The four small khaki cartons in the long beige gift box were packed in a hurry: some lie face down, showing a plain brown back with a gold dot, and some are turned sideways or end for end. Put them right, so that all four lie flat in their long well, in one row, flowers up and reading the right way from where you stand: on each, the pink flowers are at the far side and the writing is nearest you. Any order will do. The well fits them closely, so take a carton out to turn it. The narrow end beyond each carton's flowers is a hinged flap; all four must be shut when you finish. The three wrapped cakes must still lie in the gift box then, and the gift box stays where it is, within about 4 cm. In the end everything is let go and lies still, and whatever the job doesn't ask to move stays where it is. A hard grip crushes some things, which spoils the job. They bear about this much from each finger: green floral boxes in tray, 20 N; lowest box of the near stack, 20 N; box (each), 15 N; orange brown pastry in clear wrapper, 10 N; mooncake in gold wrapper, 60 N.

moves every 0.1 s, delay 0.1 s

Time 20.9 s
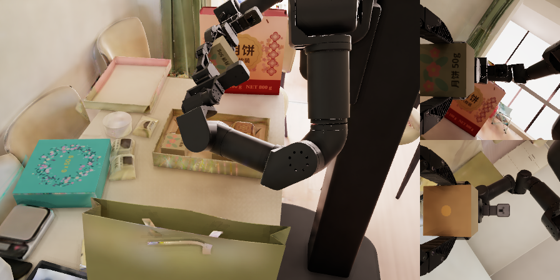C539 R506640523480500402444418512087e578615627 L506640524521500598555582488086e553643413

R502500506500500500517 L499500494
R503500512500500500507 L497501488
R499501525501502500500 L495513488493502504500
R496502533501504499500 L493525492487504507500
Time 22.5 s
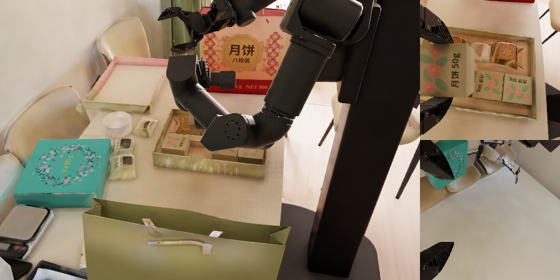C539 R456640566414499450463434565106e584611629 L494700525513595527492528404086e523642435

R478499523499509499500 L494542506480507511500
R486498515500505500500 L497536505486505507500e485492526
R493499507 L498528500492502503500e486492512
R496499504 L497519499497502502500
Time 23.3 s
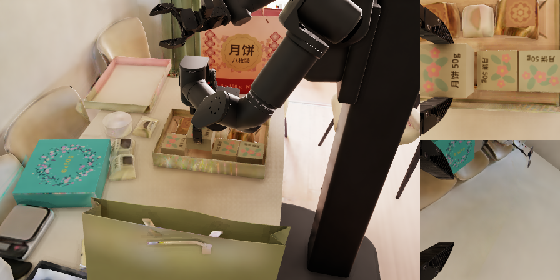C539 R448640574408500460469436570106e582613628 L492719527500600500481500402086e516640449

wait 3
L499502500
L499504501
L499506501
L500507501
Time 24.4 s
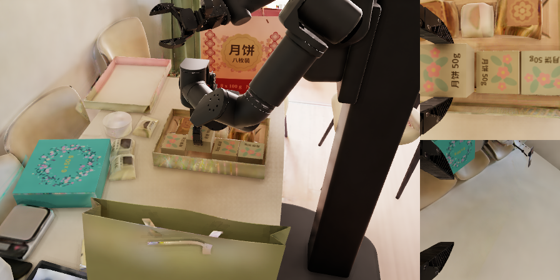C539 R448640575408500460470435570106e582613628 L492723528500600501480501402086e515639450

L499506498
L499506499
L500506500
L500506500
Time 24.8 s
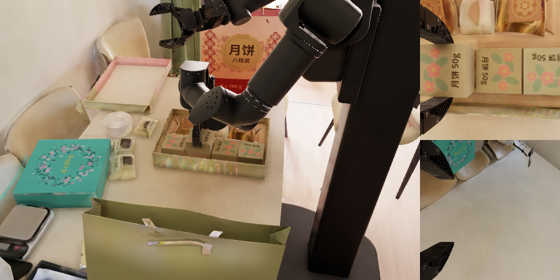C539 R448640575408500460470435570106e582613628 L491725527500600500480500402086e515639451

L500507500
L500506499
L500505500e495496501
L500506500e494496502
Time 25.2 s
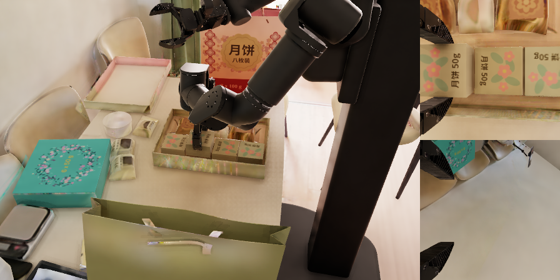C539 R448640575408500460470435570106e582613628 L491728527500600501480501402086e515639452

L499506498
L499507497
L499507499
L500505500
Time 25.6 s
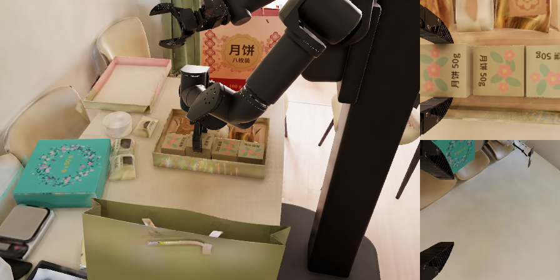C539 R448640575408500460470435570106e582613628 L491730527500600500480500402086e513638452

L500505500
L500507500
L500506499
L500505500
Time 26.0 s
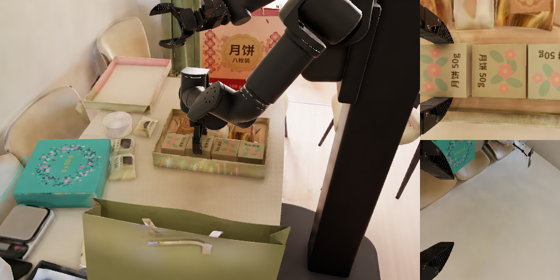C539 R448640575408500460470435570106e582613628 L491733527500600500480500402086e513638453

L500506500e495496503
L500504500e495496502
L499501498
hold
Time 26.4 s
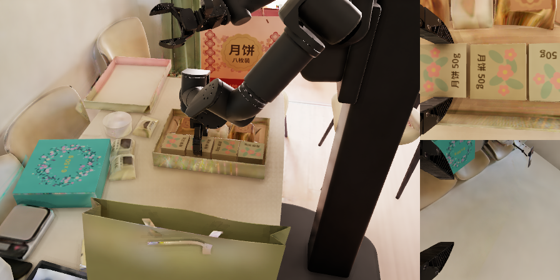C539 R448640575408500460470435570106e582613628 L491734527500600500480500402086e513637454

hold
hold
hold
L500500500499500500514
L500500500499500500514
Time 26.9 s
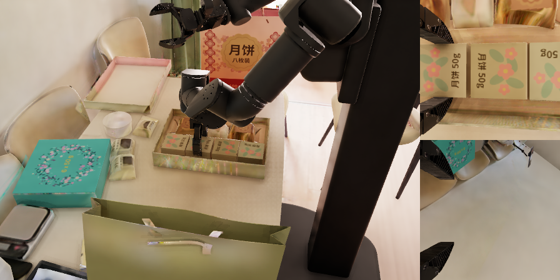C539 R448640575408500460470435570106e582613628 L491734527500600500480500402087e512637454

L500494501500500500512
L500489499500499500505
L501476500
L503466500
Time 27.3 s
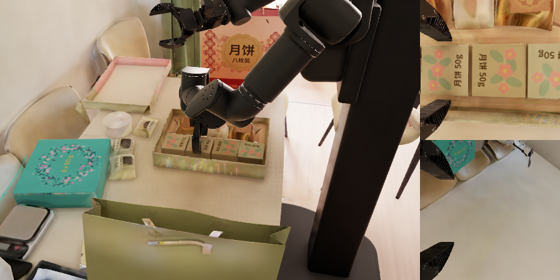C539 R448640575408500460470435570106e582613628 L491731527500600499481499402100e512637452

L522472499
L541483495
L557494491
L560497491e522511477
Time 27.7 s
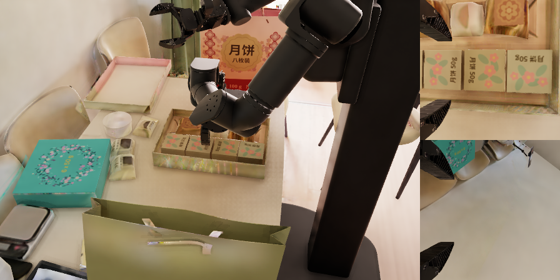C539 R448640575408500460470435570106e582613628 L501721525499600500482499402100e516639444

L562499491e522510480
L561498490
L556499491
L550499492
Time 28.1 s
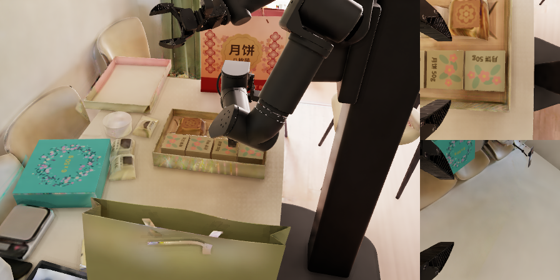C539 R448640575408500460470435570106e582613628 L523720520499600500481500402100e524643436

L534499494
L523499496
L509500498
L505501499
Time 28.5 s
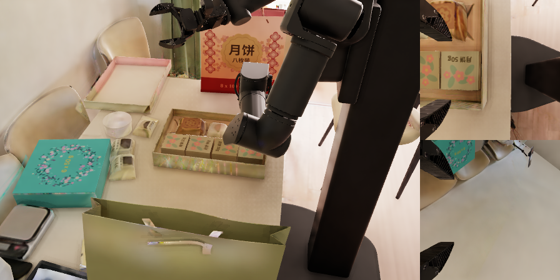C539 R448640575408500460470435570106e582613628 L535720518500600500481500402100e530646433

hold
hold
L501505500
L501510500
L501519499
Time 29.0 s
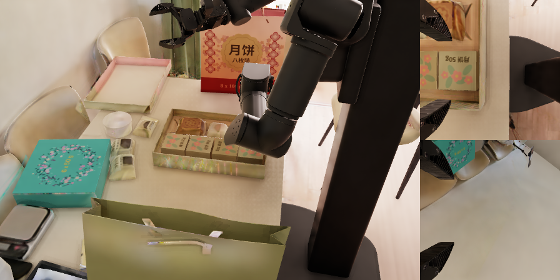C539 R448640575408500460470435570106e582613628 L536721518500600500481500402100e531646433

L501525499
L502527499
L502526499
L501520499
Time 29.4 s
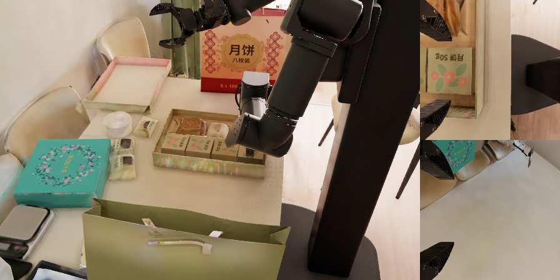C539 R448640575408500460470435570106e582613628 L536730518500600500481500402100e532647434

L501515499
L501507500
L501503500
hold
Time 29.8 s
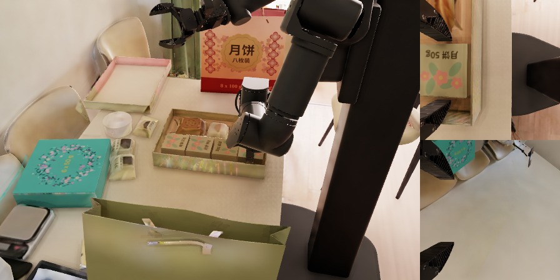C539 R448640575408500460470435570106e582613628 L536735518500600500481500402100e532647436

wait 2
L501500500500501500495
L501500500500501500495
L500500500500500500495
L499500500500500500493
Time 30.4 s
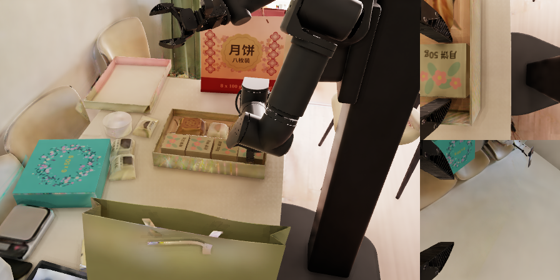C539 R448640575408500460470435570106e582613628 L536735518500600500480500402096e532647436

L499500500500500500493
L500500500500500500493
L500500500500500500493
L500500500500500500493
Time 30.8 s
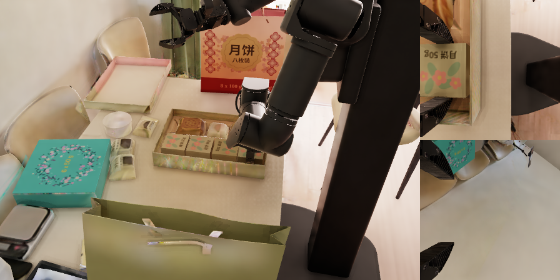C539 R448640575408500460470435570106e582613628 L536735518500600500481500402088e532647436

L500500500500500500493
L500500500500500500493
L500500500500500500495
L500500500500500500495
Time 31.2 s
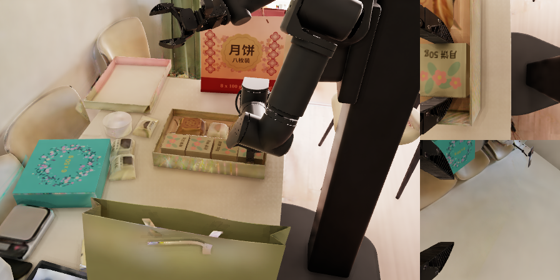C539 R448640575408500460470435570106e582613628 L536735518500600500481500402086e532647436

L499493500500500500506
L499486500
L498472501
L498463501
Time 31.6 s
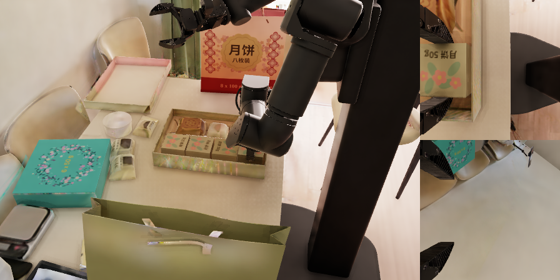C539 R448640575408500460470435570106e582613628 L536731518500600499480499402086e532647435

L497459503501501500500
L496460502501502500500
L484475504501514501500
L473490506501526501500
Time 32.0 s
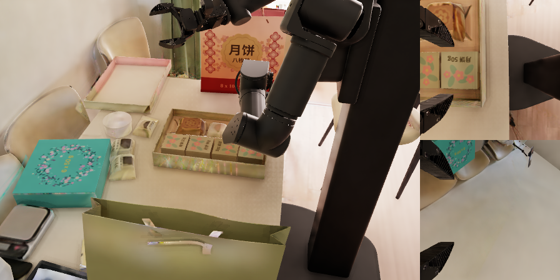C539 R448640575408500460470435570106e582613628 L536717518501600500475500403084e528644434

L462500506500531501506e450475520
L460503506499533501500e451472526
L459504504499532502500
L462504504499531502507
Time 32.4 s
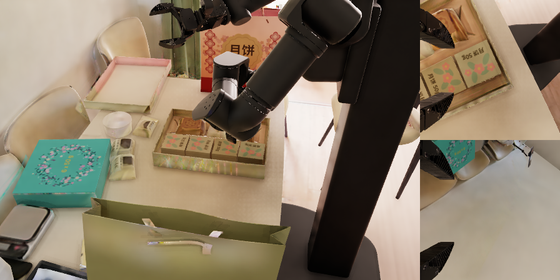C539 R448640575408500460470435570106e582613628 L524716521501600500436501424080e512636442

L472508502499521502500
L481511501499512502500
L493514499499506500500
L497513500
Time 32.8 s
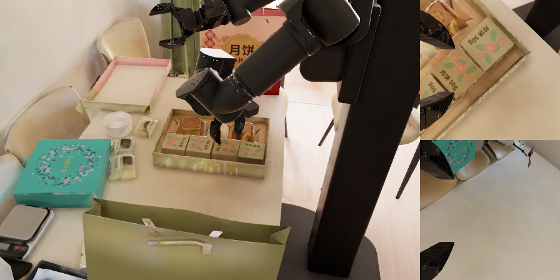C539 R448640575408500460470435570106e582613628 L515720523500600500417500444078e504630450

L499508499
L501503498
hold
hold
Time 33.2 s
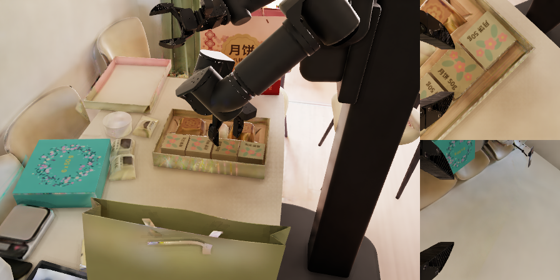C539 R448640575408500460470435570106e582613628 L514722523500600500417500444078e505630451

L505500499500496500522
L509500498500492500522
L520498497500483500518
L527497495500475500507
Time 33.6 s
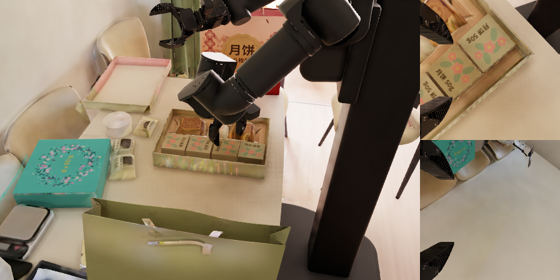C539 R448640575408500460470435570106e582613628 L515722522499600499422498437095e507632449

L537497494501470498500
L539497494501468498500
L538497495501470499500
L536496495501472499500
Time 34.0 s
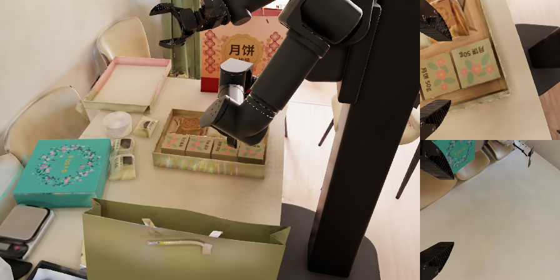C539 R448640575408500460470435570106e582613628 L527721520498600499456498410100e519640438

L527497496501480498500
L519498497501488498500
L506499499500494500500
L503500499
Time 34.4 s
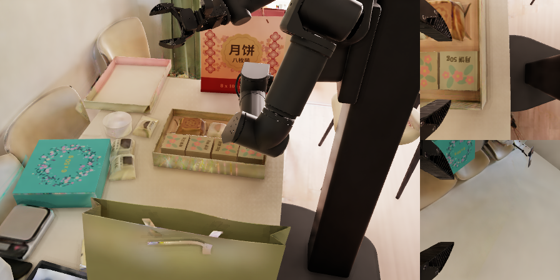C539 R448640575408500460470435570106e582613628 L536720518500600500479500402100e529645433

hold
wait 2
L500504500
L500508500
L501518500
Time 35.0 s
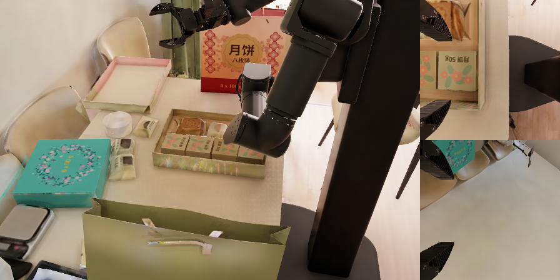C539 R448640575408500460470435570106e582613628 L536721518499600500481500402100e530646433

L502526499
L502527498
L502525498
L502519499
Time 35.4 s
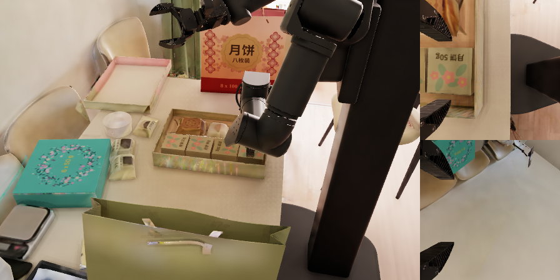C539 R448640575408500460470435570106e582613628 L536730518499600500481500402100e531646435

L502515498
L501508499
L501503499
hold
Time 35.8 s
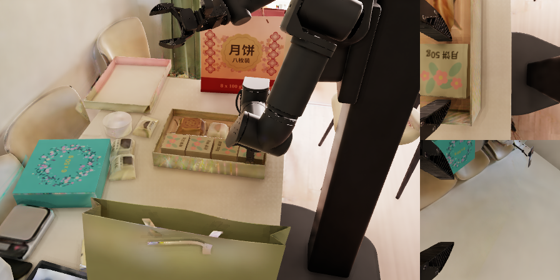C539 R448640575408500460470435570106e582613628 L536735518499600500481499402100e532647436

hold
L501500500500500499495
L501500500500500499495
L500500501500500500495
L499500501500500500493
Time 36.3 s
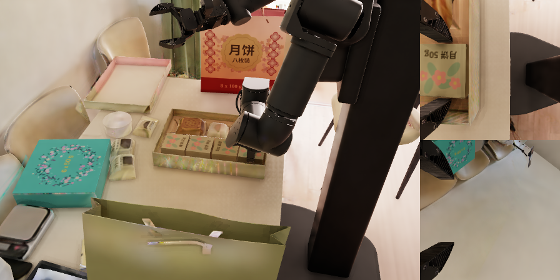C539 R448640575408500460470435570106e582613628 L537735518500600499480499402096e532647436

L499500500500500500493
L499500499500500500493
L499500500500500500493
L499500500500500500493
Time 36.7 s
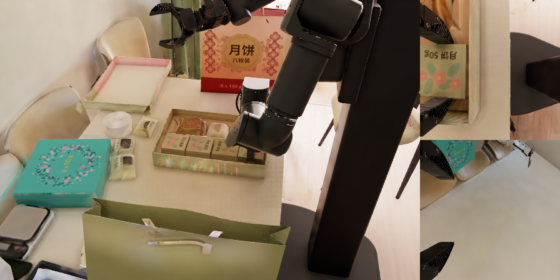C539 R448640575408500460470435570106e582613628 L537735518500600499480499402088e532647436

L500500500500500500493
L500500500500500500493
L500500500500500500495
L500500500500500500495
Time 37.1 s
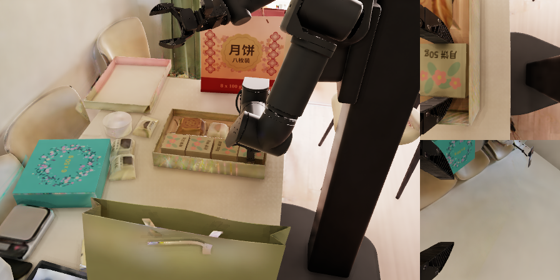C539 R448640575408500460470435570106e582613628 L537735518500600499480499402086e532647436

L499493500500500500506
L499486500
L499472501
L499463501
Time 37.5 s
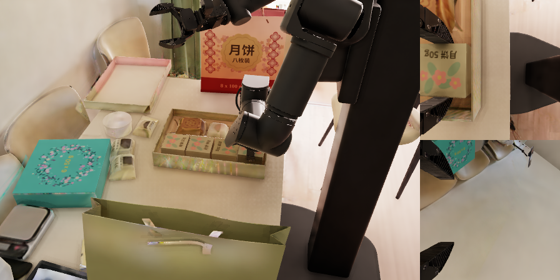C539 R448640575408500460470435570106e582613628 L537731518500600499480499402086e531646435

L497459503501501500500
L496460503501502500500
L484475505501514501500
L473490506501526501500
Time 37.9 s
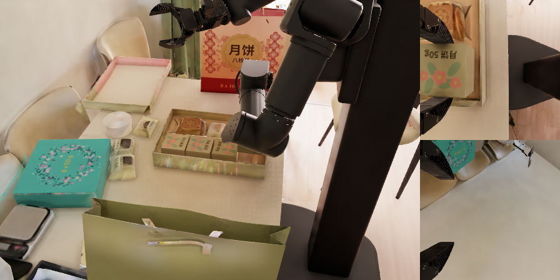C539 R448640575408500460470435570106e582613628 L536717518501600499475499403086e527644434

L462500506500531501500
L461503506500533501500e452472525
L461504505500532502500e457471528
L461504503499531502500
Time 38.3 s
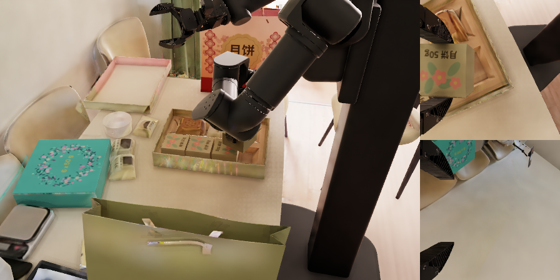C539 R448640575408500460470435570106e582613628 L524716521501600501436502423086e512636441

L473508503499522502500
L480512501499512502500
L494515499499506500500
L496513499
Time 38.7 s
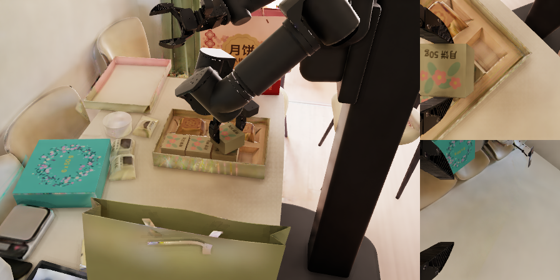C539 R448640575408500460470435570106e582613628 L515720523500600500417501444086e504629450

L500508499
L501504499
L502502499
L502501499
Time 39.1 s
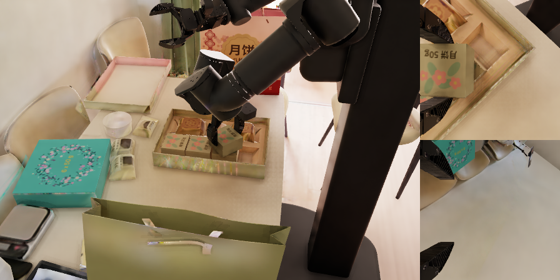C539 R448640575408500460470435570106e582613628 L514722523500600500417500444086e504629451

L502501499
L502501499
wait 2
L501500500500500500517
L501500500500500500517
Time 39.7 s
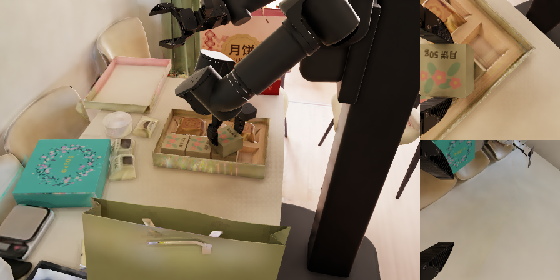C539 R448640575408500460470435570106e582613628 L514722523500600500417500444087e504629451

L500493500500500500514
L500485500500500500506
L498476501500493501500
L497471502501487501500
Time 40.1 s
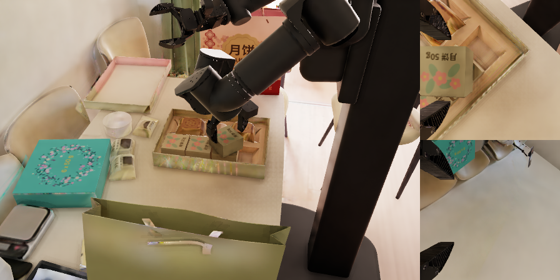C539 R448640575408500460470435570106e582613628 L515719522500600499418499443103e504629450

L499481502501475500500
L500492502501465499500
L504498500501462499500
L504498500501461499500
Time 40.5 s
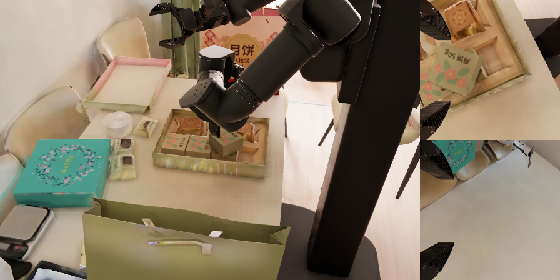C539 R448640575408500460470435570106e582613628 L513712522499600499446499416103e508633442

L504498501501461499500
L503498501501461499500
L503498501501461499500
L503499501501462499500
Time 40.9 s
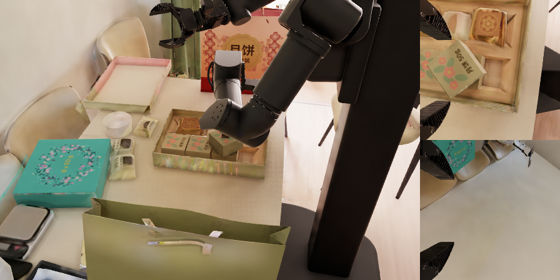C539 R448640575408500460470435570106e582613628 L513712522499600499500499400103e519641437

L504499502501464499500e521512505
L504498502501466499500e517510508
L503498501500476499500
L504500502501485499500
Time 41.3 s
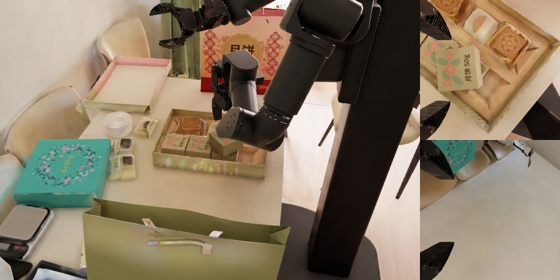C539 R448640575408500460470435570106e582613628 L514711522500600499548500412103e528646439

L500500501501493500500
Le497499501
Le495498501
L497499500
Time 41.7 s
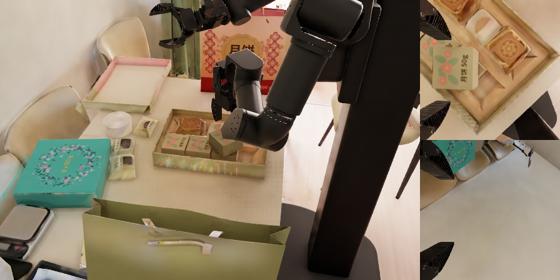C539 R448640575408500460470435570106e582613628 L515711523500600500556500417103e530647440

L498499500
L498499500
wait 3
L499505502
L498511503
L499520502
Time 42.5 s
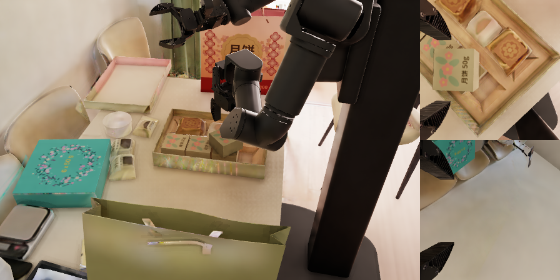C539 R448640575408500460470435570106e582613628 L514712523500600501556501417103e529647440

L501525500499501500500e497499504
L503523499e496499503
L500517499
L500509499
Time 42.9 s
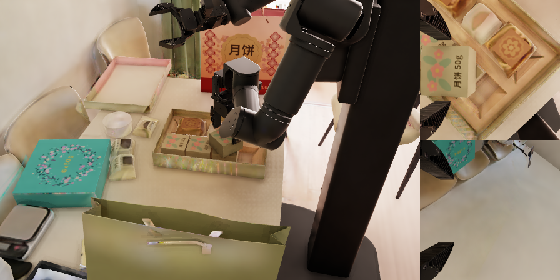C539 R448640575408500460470435570106e582613628 L513720524500600500555500417103e529647441

L502504499
L502501500
L502501500
L502501500
L502501500
L502501499
hold
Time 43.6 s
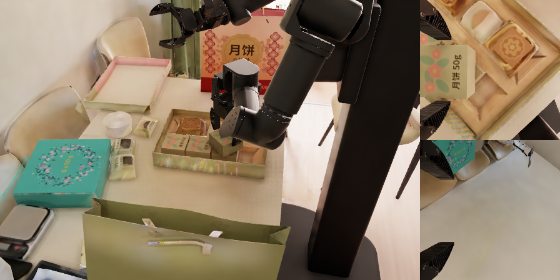C539 R448640575408500460470435570106e582613628 L513722524500600500555500417103e529647441

hold
hold
L500500500500500500495
L500500500500500500495
L500500500500500500495
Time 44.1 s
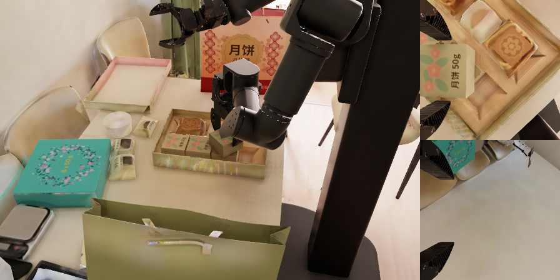C539 R448640575408500460470435570106e582613628 L514722524500600500555500416101e529647441

L500500500500500500493
L500500500500500500493
L500500500500500500493
L500500500500500500493
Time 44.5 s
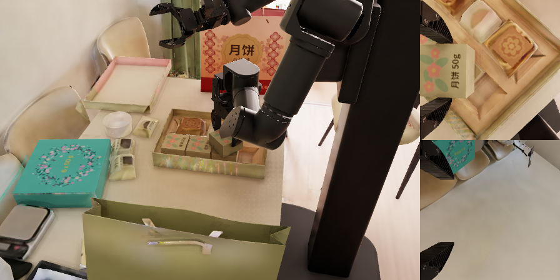C539 R448640575408500460470435570106e582613628 L514722524500600500555500416094e529647441

L500500500500500500493
L500500500500500500493
L500500500500500500493
L499500500500500500493
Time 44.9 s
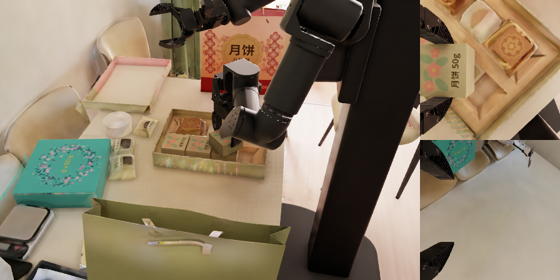C539 R448640575408500460470435570106e582613628 L514722524500600500555500416086e529647441

L499500500500500500495
L500500500500500500495
L500493500500500500506
L499486500
